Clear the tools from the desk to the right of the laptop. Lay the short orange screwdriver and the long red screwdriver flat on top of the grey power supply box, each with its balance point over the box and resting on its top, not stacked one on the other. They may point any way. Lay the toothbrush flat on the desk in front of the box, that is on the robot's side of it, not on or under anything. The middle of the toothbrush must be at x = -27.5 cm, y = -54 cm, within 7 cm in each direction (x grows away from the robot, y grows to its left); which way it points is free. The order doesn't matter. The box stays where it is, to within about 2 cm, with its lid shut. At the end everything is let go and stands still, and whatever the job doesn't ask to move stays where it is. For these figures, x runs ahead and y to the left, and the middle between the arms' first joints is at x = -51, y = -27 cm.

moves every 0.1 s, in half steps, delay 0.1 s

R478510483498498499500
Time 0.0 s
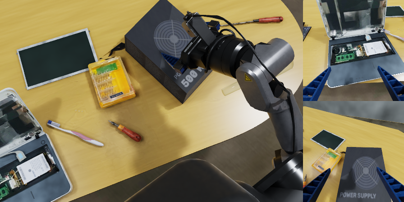C574 R515731357438561550562499578101e586717272 L401761247474559576595501532101e473718157

R458520466496494495500
R428532443495490494486
R414536434495490494486e481506504
R402540423492488494478e477506509
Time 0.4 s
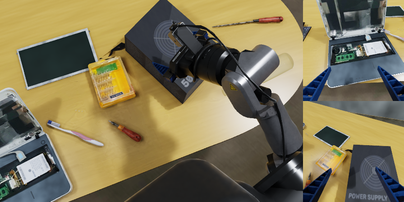C574 R506736350439564547560499580092e583719271 L401761247474559576595501532101e473718157

R404540424494486491485
R402540423494486491478
R401542422491486492485
R403544422491486492478e452506518
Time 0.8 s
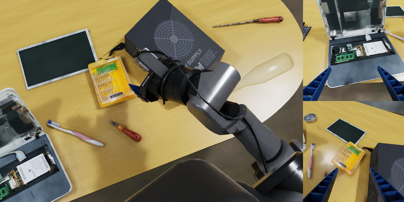C574 R488745336440570539553499584065e575721271 L401761247474559576595501532101e473718157

R404544424494488491485e455500523
R407546427495486489478
R404546424494486491485
R406548426494488491491
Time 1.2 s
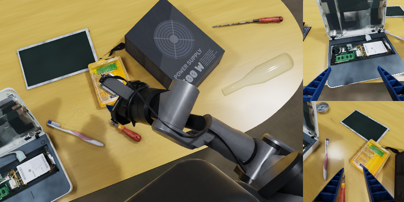C574 R470755321442576531547500588038e564722274 L401761247474559576595501532101e473718157

R408550425494488491500e437490525
R417546433496490492500e447486534
R431544448500488490500
R451538462499492494500
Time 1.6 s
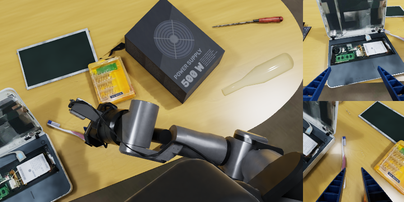C574 R453765308446581524541501591033e552721276 L401761247474559576595501532101e473718157

R463532472
R485520487e491490523
R495506494e500490529
R501500506
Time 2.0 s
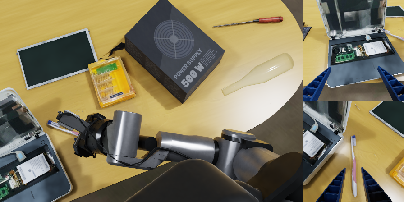C574 R447770302446581521539502592033e547720277 L401761247474559576595501532101e473718157

hold
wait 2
R494522501
R490544500501502498500
R493552495e493492514
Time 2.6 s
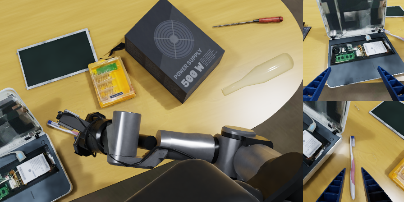C574 R446773304446581522539500592033e547719279 L401761247474559576595501532101e473718157

R496548492e499490523
R502542504
R503536502
R502526501
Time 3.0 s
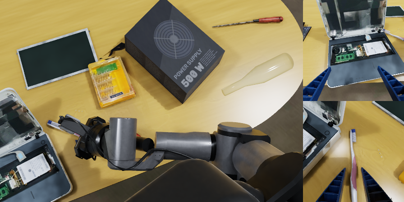C574 R446782303447582523539500592033e546718281 L401761247474559576595501532101e473718157

R499520497e498486528
R499510497498500499467e498486530
R501502506503496499467
R499498502500498500480
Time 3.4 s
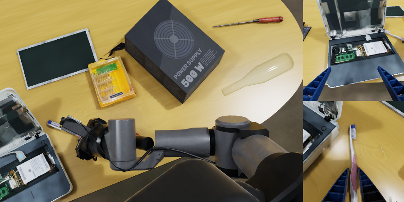C574 R446785303447582522539501592017e546717284 L401761247474559576595501532101e473718157

R503500499500500500487
R502500501500500500487
R500500500500500500487
R500482500
R500464500
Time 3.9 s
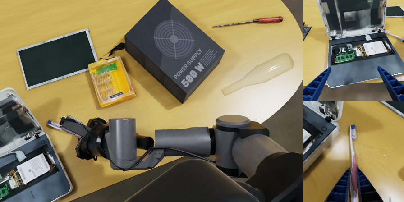C574 R446785303447582522539501592014e546716285 L401761247474559576595501532101e473718157

R515448503
R530442506500498500490e534482543
R523466506e525484534
R505486506
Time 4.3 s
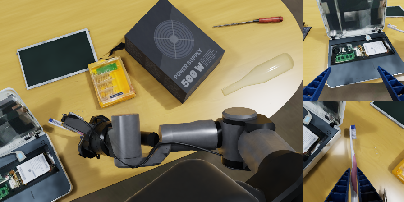C574 R449776303447582521539501592014e550715289 L401761247474559576595501532101e473718157

hold
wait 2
R535488502502494501490
R567478505502490501490
R604484511500488500490
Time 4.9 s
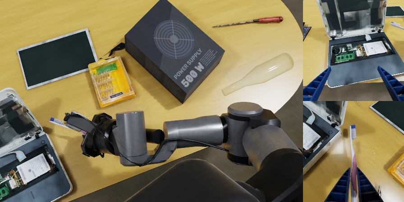C574 R453773303446581520535501594014e556713292 L401761247474559576595501532101e473718157

R619486514500486500490
R632494516501486498490
R631498514500486500490
R634504514498486499490
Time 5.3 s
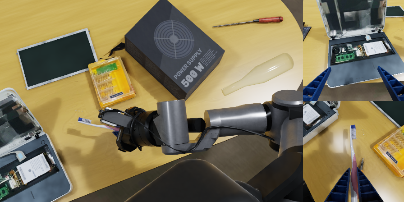C574 R476770305443581514524501597014e579706296 L401761247474559576595501532101e473718157

R635508515499486497490
R635512515501486498490e606412490
R635516515501486498490e591404487
R632520513499488497490
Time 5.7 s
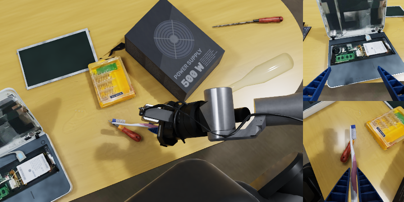C574 R502772307442581507513501599014e601689297 L401761247474559576595501532101e473718157

R631522514501488496490
R621526510501488496490
R611528511501488496490
R588528509499492497490
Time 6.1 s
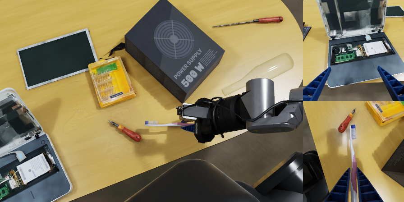C574 R525775309441581501503501600014e610670298 L401761247474559576595501532101e473718157

R551518513
R535514512503496499490
R526508508502494501490
R534520507501494498490
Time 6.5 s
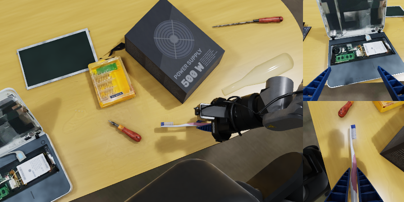C574 R535779310441581499500501600014e606663303 L401761247474559576595501532101e473718157

R526522511
R518528502
R506524499
R497514498500498500520
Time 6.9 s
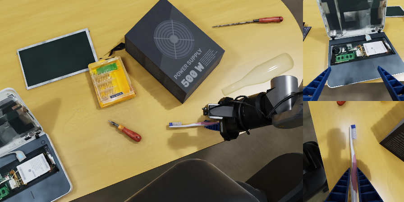C574 R541784311442582499498500600014e603663306 L401761247474559576595501532101e473718157

R497504501500498500520
R497500501500500500516
hold
hold
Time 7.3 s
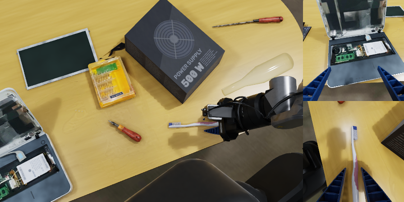C574 R541785311443582498497500600032e603664306 L401761247474559576595501532101e473718157

hold
hold
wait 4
R491470499498502499500
R485440497498504499500
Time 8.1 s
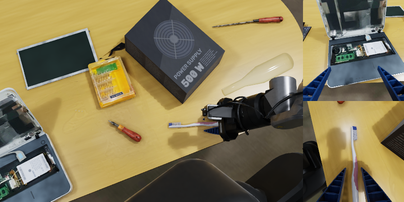C574 R541784310443582498497501600032e603664306 L401761247474559576595501532101e473718157

R459450489499506502500
R451474486498508499500
R466480496499514497500
R440468503503526492500
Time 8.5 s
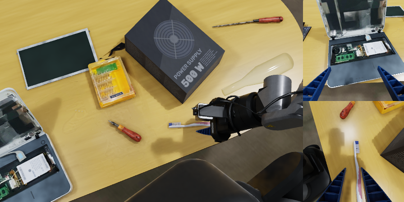C574 R533776309444583499501501600032e608664301 L401761247474559576595501532101e473718157

R400464494501536488508
R361458487500540493508
R349462486499540494513
R343466485498536496509
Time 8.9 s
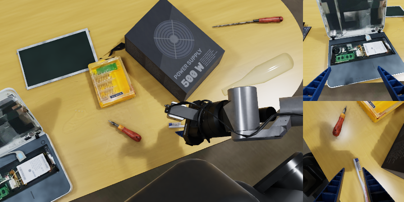C574 R516772308454588512526500597040e606684294 L401761247474559576595501532101e473718157

R354476483497530498505
R372488482498528496500
R407504487498520496500
R433514488498512499500e420520511
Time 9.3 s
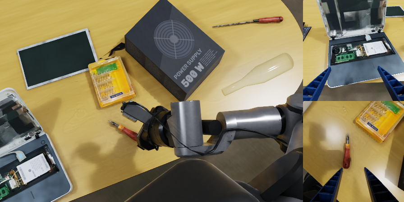C574 R491768305461590520547500588047e582707294 L401761247474559576595501532101e473718157

R472516498499506497500e465500512
R490506500
hold
hold
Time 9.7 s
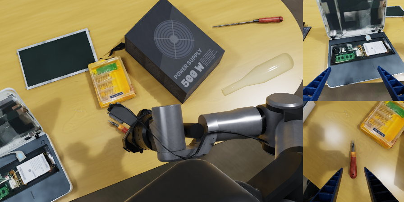C574 R485770304463590521551501586047e573710295 L401761247474559576595501532101e473718157

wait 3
R498522499500502500500
R497544501
R499554497
R501552498
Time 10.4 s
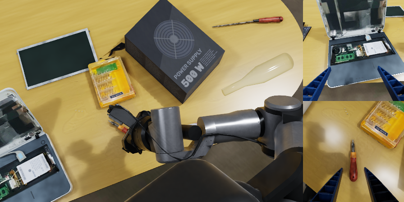C574 R484775304463590522551500586047e573711294 L401761247474559576595501532101e473718157

R501542498e499500502
R504536498e499496504
R503524502
R502520504
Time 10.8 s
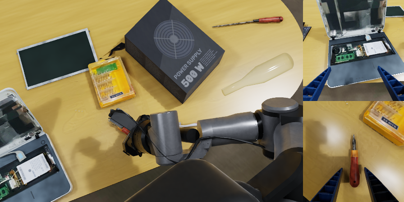C574 R484783304463591521551501586047e572711293 L401761247474559576595501532101e473718157

R501510503500502500460
R501504498500502500460
R501500498499500502466
R501500498499500502485
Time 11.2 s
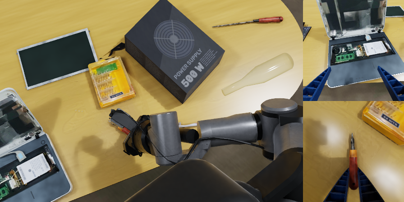C574 R484785304463591522552500586016e572712292 L401761247474559576595501532101e473718157

R502500501500500500485
R502500501500500500485
R502482501
R502466501
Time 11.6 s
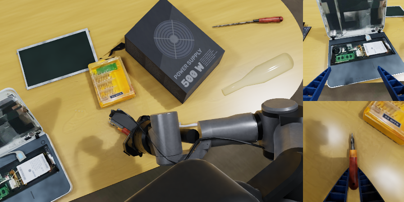C574 R484785303463591521551501586016e572711293 L401761247474559576595501532101e473718157

R502444511502502501490
R506432516502504501490
R501454516
R498482511
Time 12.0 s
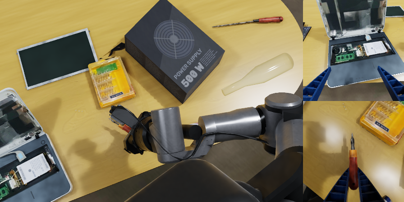C574 R485775304464591521552501585016e573709295 L401761247474559576595501532101e473718157

R501496503
R501496503
R499498504
R499498504
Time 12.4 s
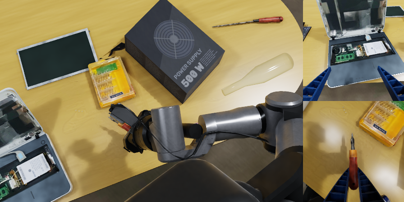C574 R485774305464591522552501585016e574708296 L401761247474559576595501532101e473718157

R499498504
R499498504
R501498503
R501498503
R501498503
R501498503
R501498503
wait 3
R513474516500506500490
R526446533500510500490
R545432562502518501490
R558432578502522501490
R572444593501526498490
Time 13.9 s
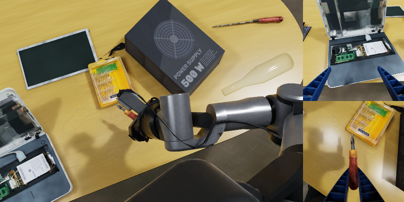C574 R492764313465591524560502580016e579704299 L401761247474559576595501532101e473718157

R575454595501528498490
R579464598503530499490
R579472598503530499490e553444512
R581482597501530498490e548448508
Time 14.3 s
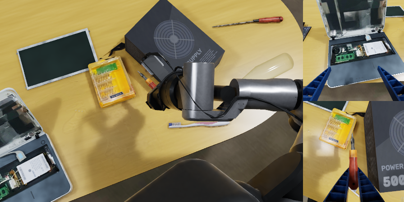C574 R506755331471590531575501567016e589694302 L401761247474559576595501532101e473718157

R581486597501528498490
R574496587498526499490
R568502581498524499490
R558508567500522500490
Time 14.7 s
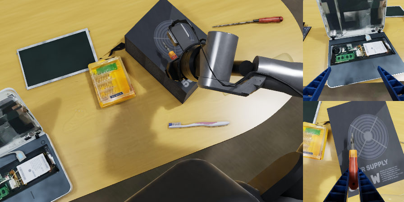C574 R521753349477591536586501551016e596686303 L401761247474559576595501532101e473718157

R551512557501520498490
R536522539498514499490
R526528530500508500490
R513528513
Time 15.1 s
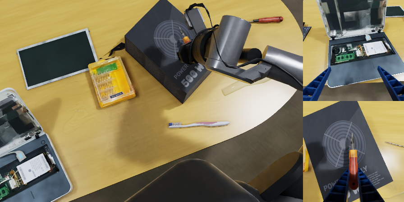C574 R530755360482590539591501541016e597685303 L401761247474559576595501532101e473718157

R504526501
R499518494498500499533
R501510496498500499533
R499504497498500499526
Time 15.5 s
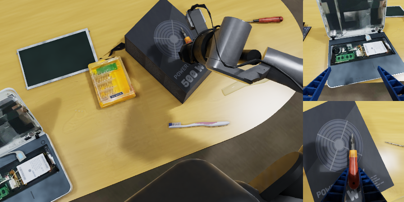C574 R531759361482590539592501540031e597687302 L401761247474559576595501532101e473718157

R499504497498500499507
R499504497
R501506496
R501504496
R499504497
R499504497
R501504496
R501504496
R501504496
R501504496
R501504496
R499504497
R499504497
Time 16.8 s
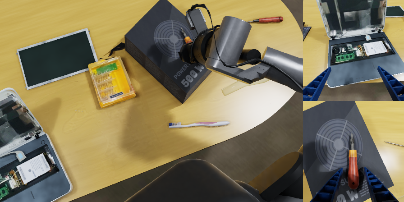C574 R531759361483590539592500540047e597687302 L401761247474559576595501532101e473718157

hold
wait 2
R500470500
R502440501
R540432527495478487500
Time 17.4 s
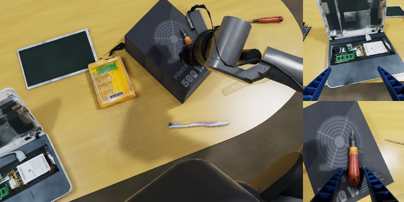C574 R531757360483591537592501540047e597685303 L401761247474559576595501532101e473718157

R580448545486456474500
R613472565489450463500
R616494565491448460500
R617516556492450458495
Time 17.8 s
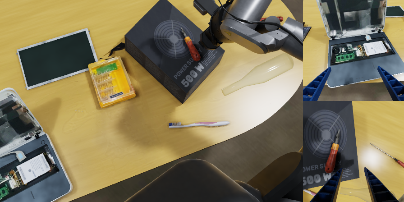C574 R547749368492596525572488569047e599674307 L401761247474559576595501532101e473718157

R614522556497450459495
R614528556502452458493
R612530555508454460500e498492503
R609538553512454462494e508496496
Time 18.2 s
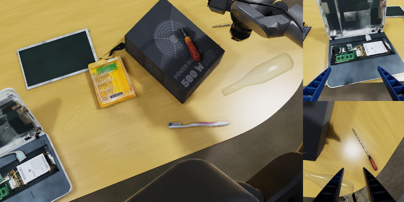C574 R570754379512596525535472589041e596673309 L401761247474559576595501532101e473718157

R615540552514456461500
R603544541515464467500
R593544534516468472500
R565542522511478484500
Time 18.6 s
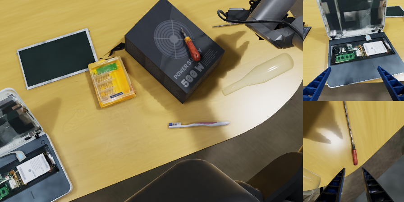C574 R591762390525587542498457590036e598674307 L401761247474559576595501532101e473718157

R544542511507486490500
R518524505503494495500
R508508498
hold
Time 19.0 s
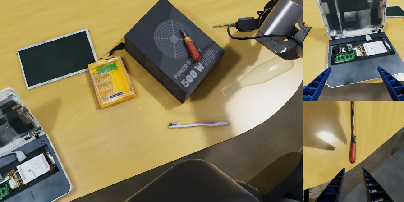C574 R598768392527584548487454588036e599677306 L401761247474559576595501532101e473718157

hold
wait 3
R499520512
R497542522500502500500
R491554523
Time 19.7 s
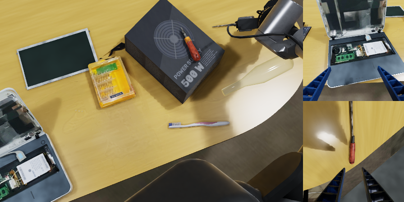C574 R599771394528583548487454588036e597679306 L401761247474559576595501532101e473718157

R489550524
R494540520
R494534515
R497524512
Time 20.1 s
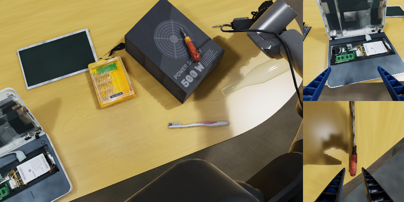C574 R598780398528583548488454588036e587687308 L401761247474559576595501532101e473718157

R494518508
R495512507500502500490
R495508504500502500490
R496504502502500501468
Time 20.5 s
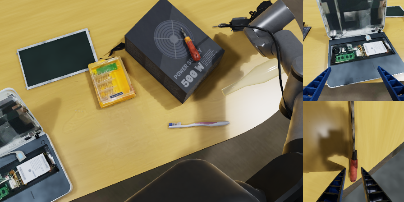C574 R597783400528583547488454588030e580690310 L401761247474559576595501532101e473718157

R497502501502500501472
R501502498500500500482
R501502498498500499482
R501502498498498499482
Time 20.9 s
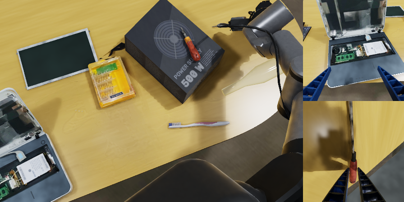C574 R597783400528583548489453588019e580690310 L401761247474559576595501532101e473718157

R498486492
R500470486
R509450480
R509440472
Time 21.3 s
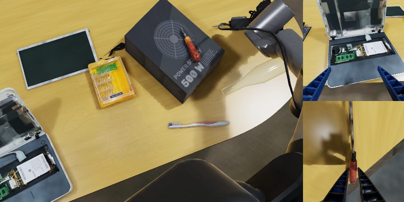C574 R597779398528584547489454588019e586687309 L401761247474559576595501532101e473718157

R506460485
R503486495
hold
hold
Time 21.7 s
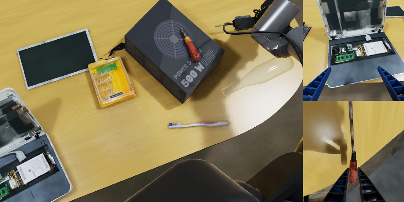C574 R597773396528583548488454588019e594681307 L401761247474559576595501532101e473718157

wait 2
R498466496502498501490
R493432493502496501490
R466408489500478500490
R436406483500460500490
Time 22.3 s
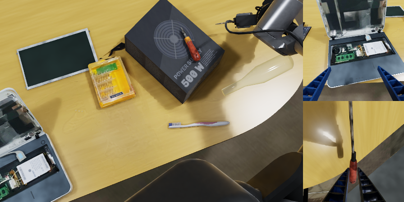C574 R595764394526583549485454587019e599675306 L401761247474559576595501532101e473718157

R418422478500450500490
R414442477500448500490
R412462476500448500490
R412470476500450500490
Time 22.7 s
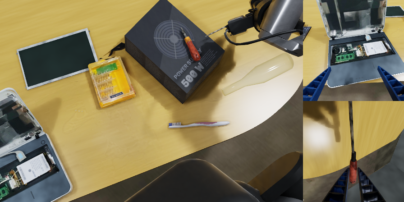C574 R579749391507583555456453577019e606660304 L401761247474559576595501532101e473718157

R413478474500450500490
R413482474500448500490
R414490473500448500490
R410492475500450500490
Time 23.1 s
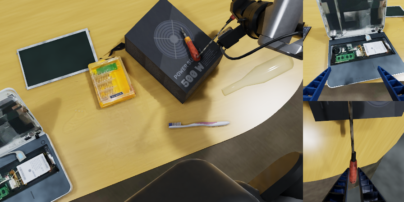C574 R561745386487583554431454555019e607654303 L401761247474559576595501532101e473718157

R409494477500450500490
R407498477499450502490
R409504477498450503490
R408504478501450503490
